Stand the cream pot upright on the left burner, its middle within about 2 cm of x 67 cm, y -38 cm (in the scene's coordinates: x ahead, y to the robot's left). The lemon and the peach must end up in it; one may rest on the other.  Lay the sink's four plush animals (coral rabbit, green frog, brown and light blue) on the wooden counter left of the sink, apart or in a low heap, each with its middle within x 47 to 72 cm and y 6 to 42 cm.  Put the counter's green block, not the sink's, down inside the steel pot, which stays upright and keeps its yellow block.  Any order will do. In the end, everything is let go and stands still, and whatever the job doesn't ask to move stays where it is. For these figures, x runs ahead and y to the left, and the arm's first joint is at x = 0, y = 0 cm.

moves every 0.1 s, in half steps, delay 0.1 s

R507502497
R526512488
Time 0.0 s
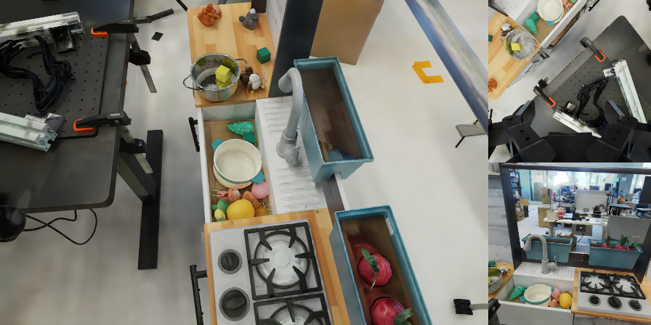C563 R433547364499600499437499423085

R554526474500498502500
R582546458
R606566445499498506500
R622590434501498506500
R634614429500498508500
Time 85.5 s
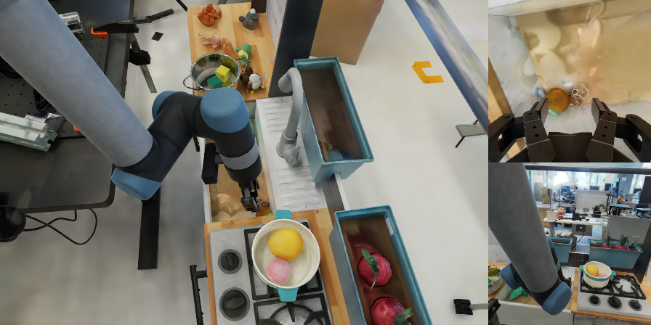C563 R510675313523595480502520598054

hold
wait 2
R508504494486502499485
R513508489472504497485
R518512484460506497487
R514516485460508497500
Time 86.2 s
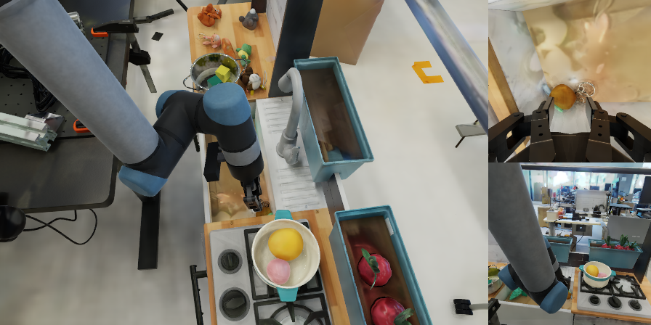C563 R512675311524591467504533594039

R511522488474506498500
R509530490490502500500
R506534491
R504536491
R500532498507498504500
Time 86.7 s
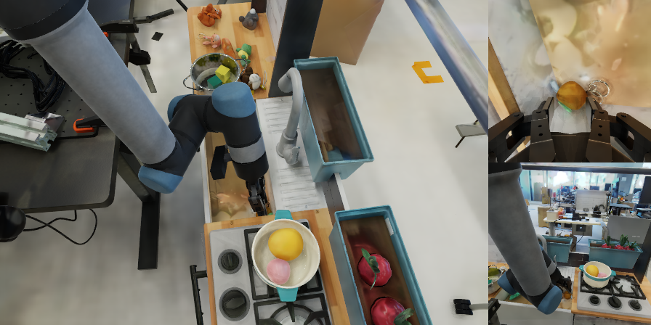C563 R515679308524587456507544590040

R501528504516494504500
R499524512525492506500
R500516516530490505500
R500510518534490506500
R500508516534488506500
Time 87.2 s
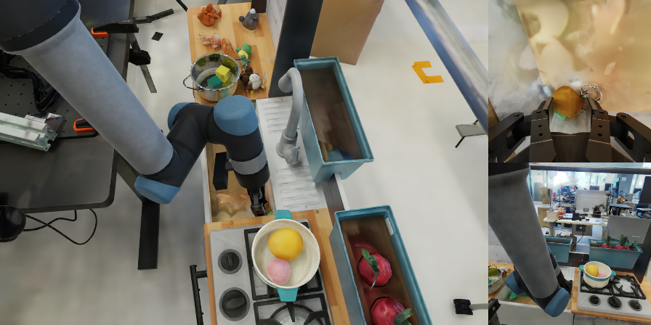C563 R515683310523594474500527596040

R499508512522492503460
R498506508510496502460
R500500500500500500461
R500500500500500500476
R496500501500500500482
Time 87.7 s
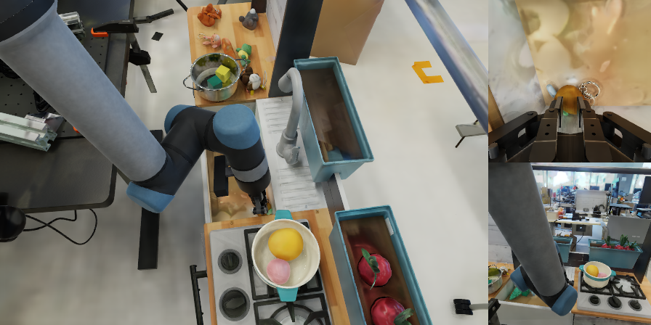C563 R516681310523596482497519598016

R486496507500500500485
R488498497500500500494
R491498496
R499500494
hold
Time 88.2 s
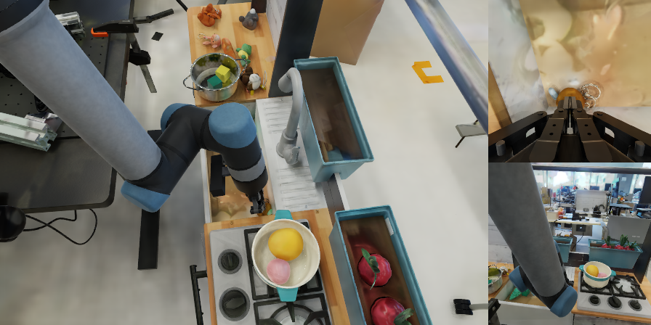C563 R514680310523596482497519598001

hold
R498494501
R495486505
R494478507492500506540
R494476509483498512540
R495474511475496517540
R495472511474496516530
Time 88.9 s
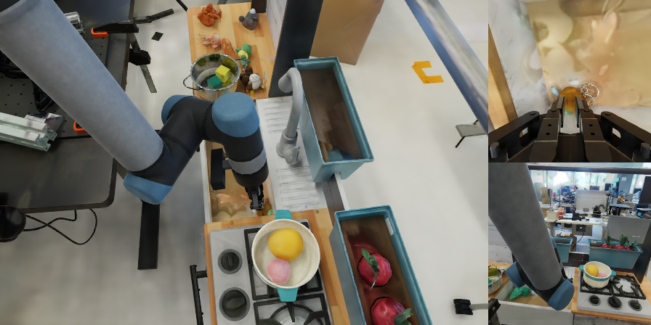C563 R512676311517595474494527596026

R500480508483498510519
R501490504493498504507
R504496501
hold
hold
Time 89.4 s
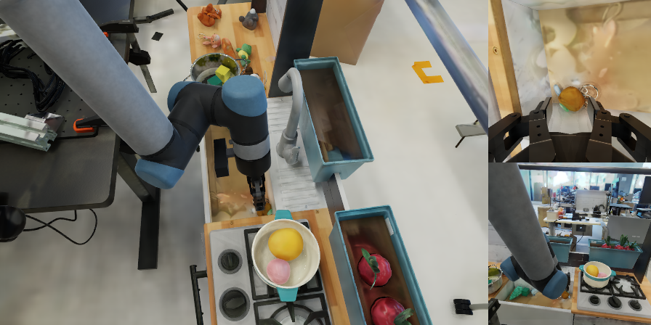C563 R512674312513594468492533594044

hold
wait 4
R504512499502498500500
R509522498504498501500
R509526498
R505528497504498501500
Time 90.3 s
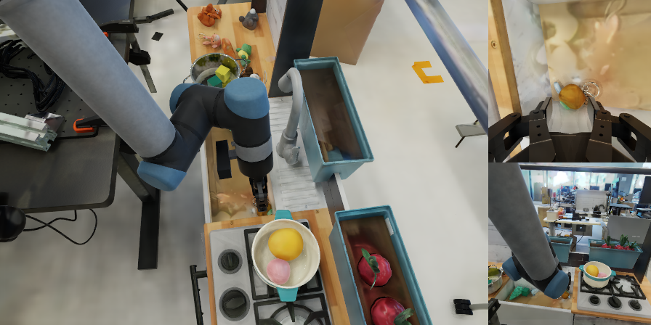C563 R514675312514594469491532594044

R501534494
R501530496
R499530496
R497530495
R495530495
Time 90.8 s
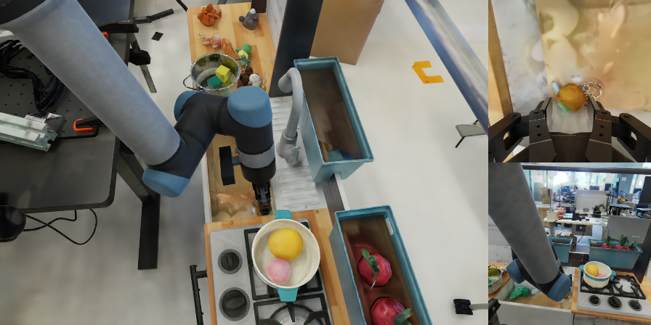C563 R515680311514594470490532594044

R495526497
R496518499502500500490
R496518499502500500490
R494512499501500502491
R494512499
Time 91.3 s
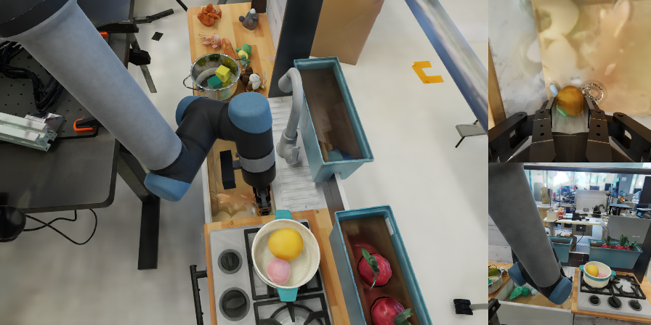C563 R516682310514594470490531595034

R494510501
R496510501
R496508501
R496506499
R490500500
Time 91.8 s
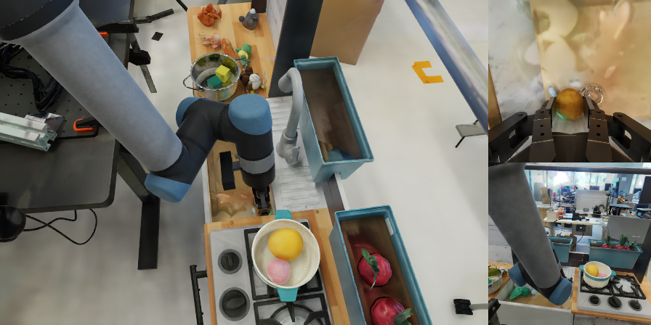C563 R515683310513595471490531595034

R482498500
R480496499
R484492498
R488490499
R487488501
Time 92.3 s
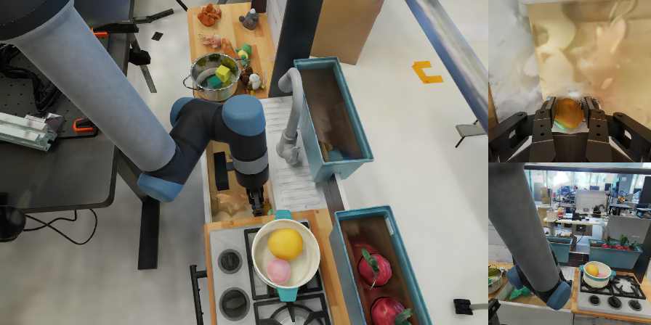C563 R511683310513595471489530595034

R490488500
R492490500
R495490503
R495490503
R495490503
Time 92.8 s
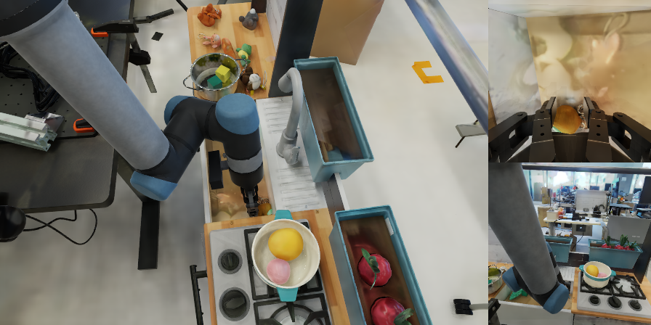C563 R508683311513595471489530595034

R497490503
R497490503
R500490502
R500492502
R501492502
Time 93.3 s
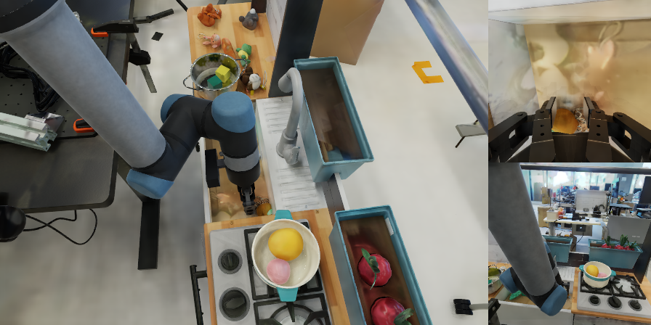C563 R507683312513595471489530595034

R501492504
R501490504
R499490504
R499490504
R501492504
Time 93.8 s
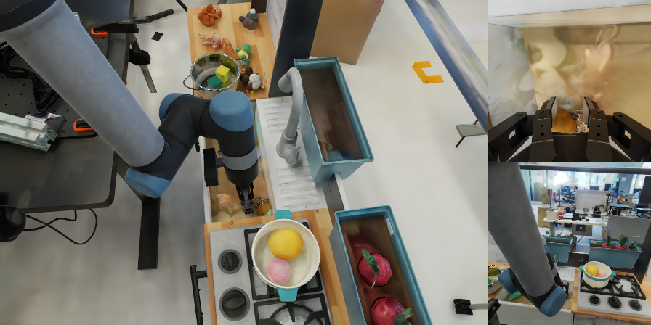C563 R506683312513595471489530595034

R501492504
R501492504
R499492504
R501490502500500498520
R501490502500500498520
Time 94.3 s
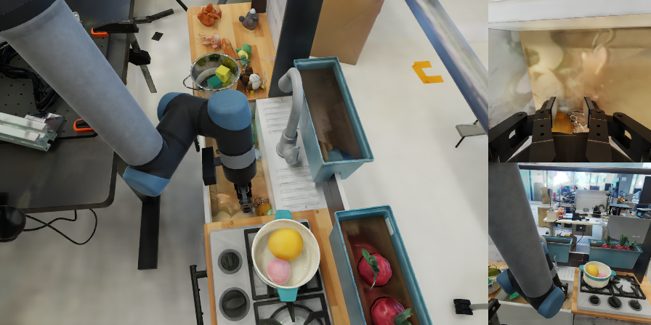C563 R505683313513595471490530595036

R504490501499500498518
R504492501499500498507
R504492499
R504494501
R502494500
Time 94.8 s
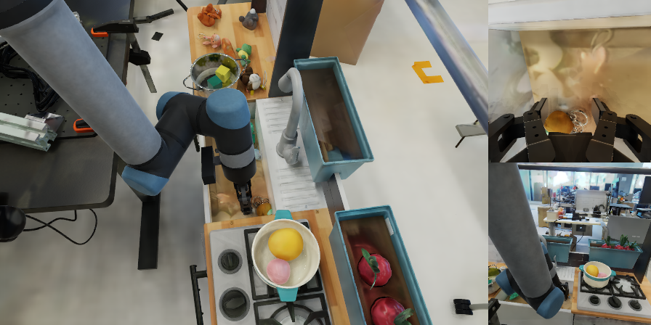C563 R505683313514595471490530595054

R502496500
hold
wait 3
R511492498
R520484494
R520484494
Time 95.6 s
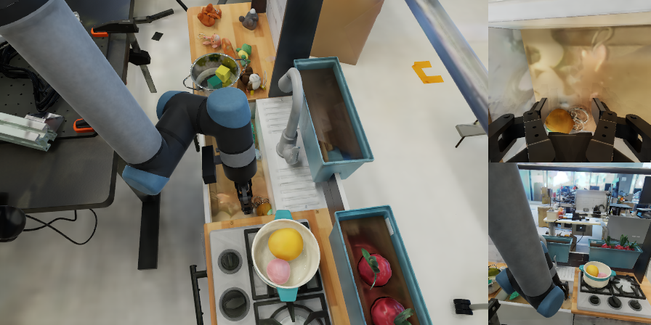C563 R507681313514595471490531595054

R518490494500500500487
R517494496501498502487
R522494495501498502488
R519496496
R519498496
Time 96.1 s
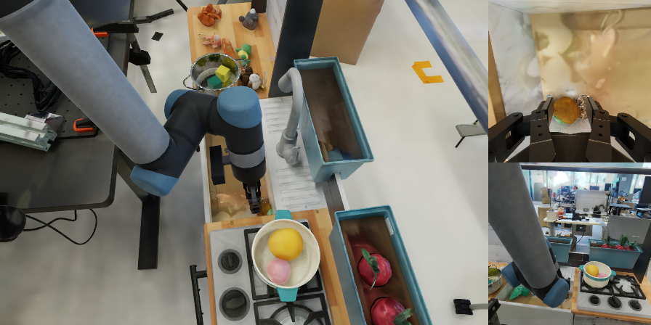C563 R511679312513595472489530595041

R515500497
R513504497501498502500
R506506499
R504510499
R500514500
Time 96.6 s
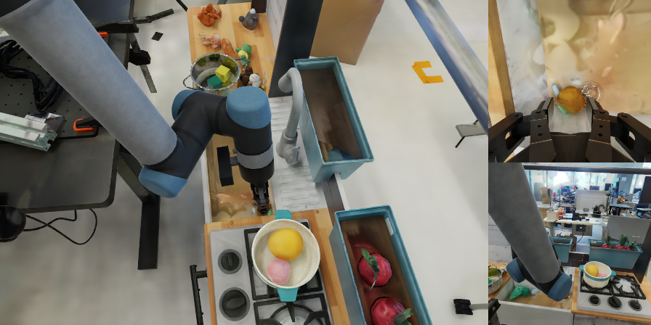C563 R514678311513595472488530595041

R502516499
R502518499
R500518498
R498516500
R496514501
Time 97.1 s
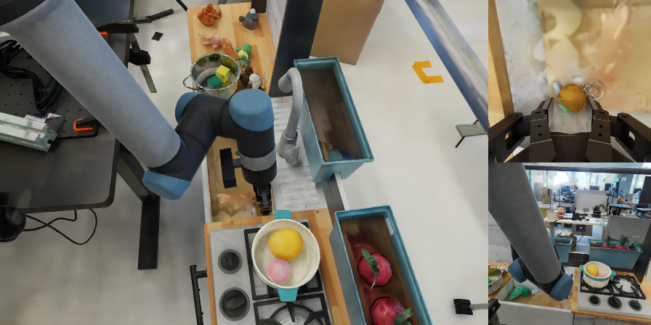C563 R516679310513595472488530595041

R496516501
R494518501
R494518501
R496516499
R496516499
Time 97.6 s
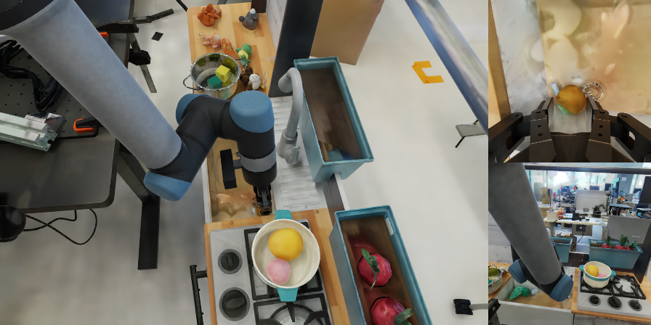C563 R516680310513595472488530595041

R496516499
R494516499
R494516499
R494516499
R494516499
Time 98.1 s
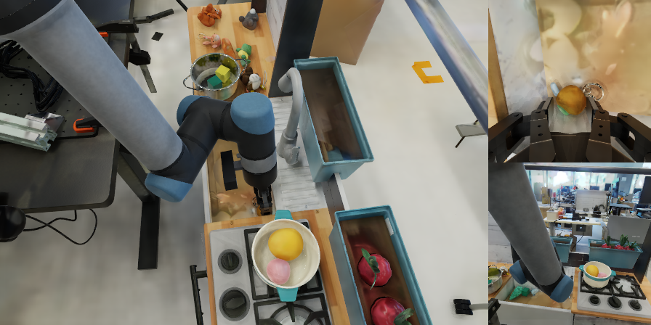C563 R516681310513595472488530595041

R497516497
R495516497
R494514499
R494512501
R494512501
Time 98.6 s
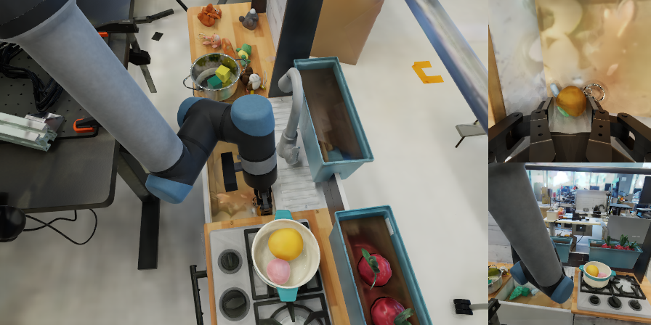C563 R516682310513595472488530595041

R494512501
R496508501
R498504500
hold
hold
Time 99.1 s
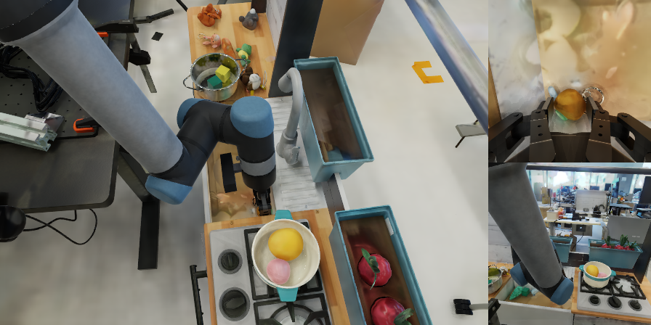C563 R515684310513595472488529595041

hold
hold
R500502500
R500504500
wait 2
R500500500502500500460
R500500500502500500460
R500500500500500500461
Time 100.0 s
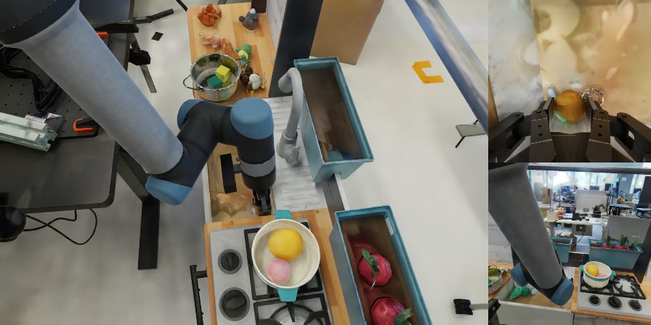C563 R515684310512595473488528595030

R500498500500500500470
R500498500500500500470
R500500500500500500471
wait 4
R497492503
R495484505
R488476507
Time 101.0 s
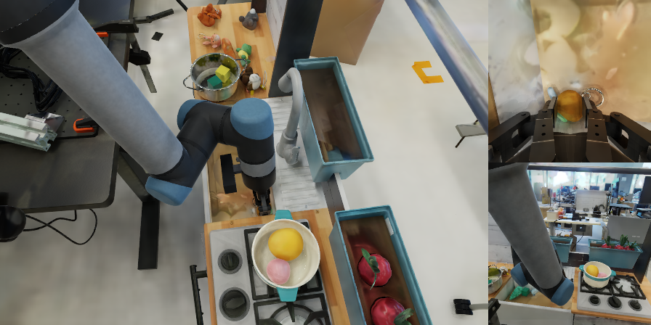C563 R515683310512595473488529595029

R484472507
R489476504
R489474504
R487472503
R489472504
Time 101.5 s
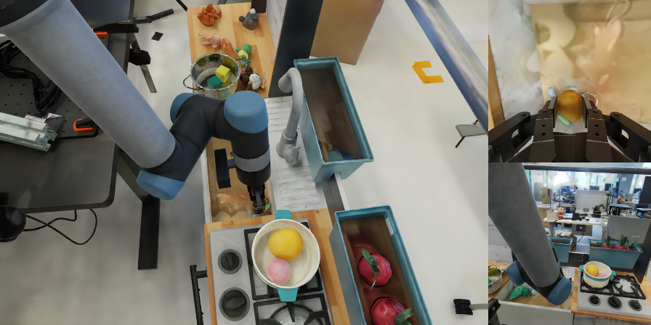C563 R511680312512596473488528595029

R498482500
R503488497
R502490499
R502490499
R504490499
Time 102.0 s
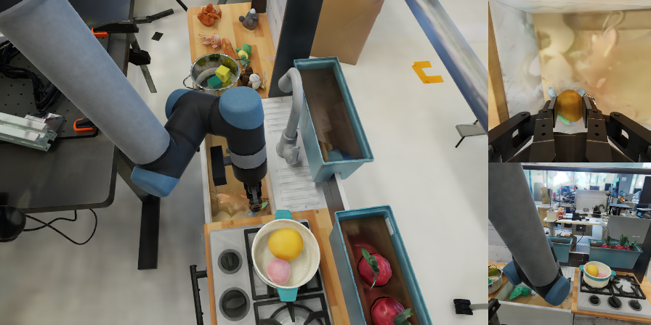C563 R510678312512595473488529595029

R502492499
R502496499
hold
hold
hold
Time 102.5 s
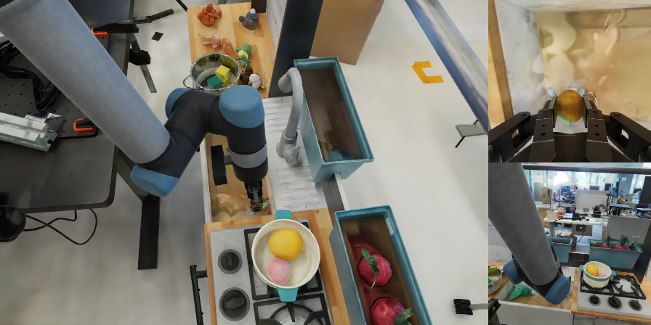C563 R511678312512595473488529595029

hold
R501478523
R497422583
R482354662
R452308719
R460368653
R439378646
